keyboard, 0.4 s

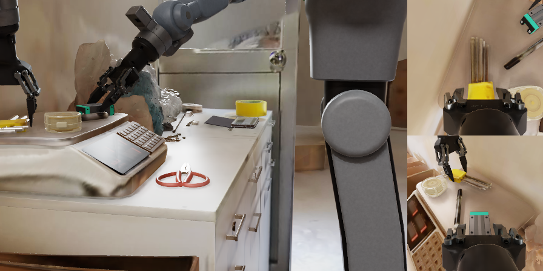R -241 150 1128, -56 67 -49, -66 0 75, 58. L -359 156 940, -3 97 25, 99 0 14, 70. Camera 276, 0 19 98, 100 0 0

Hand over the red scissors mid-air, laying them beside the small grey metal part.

R> d7 r20 w8 x1 L> d3 r26 s2 x1
